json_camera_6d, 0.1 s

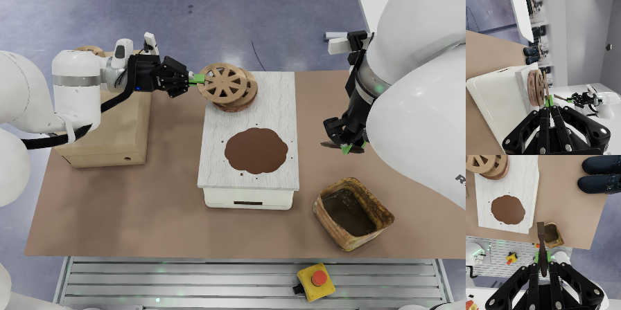R 210 -19 601, 3 43 90, 98 -19 6, 20. L -83 -188 853, 100 6 1, 3 -48 -88, 5. Camera 869, -4 -47 -88
{"right": {"position": [0.210, -0.019, 0.601], "rotation": [-0.200, -0.881, 0.430, 0.979, -0.192, 0.061], "gripper": 0.020}, "left": {"position": [-0.083, -0.188, 0.853], "rotation": [0.044, -0.878, 0.477, 0.035, -0.475, -0.879], "gripper": 0.005}}

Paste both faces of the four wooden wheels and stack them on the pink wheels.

{"right": {"position": [0.210, -0.019, 0.601], "rotation": [-0.201, -0.880, 0.431, 0.979, -0.192, 0.063], "gripper": 0.000}, "left": {"position": [-0.083, -0.185, 0.860], "rotation": [0.045, -0.878, 0.476, 0.032, -0.475, -0.880], "gripper": 0.000}}
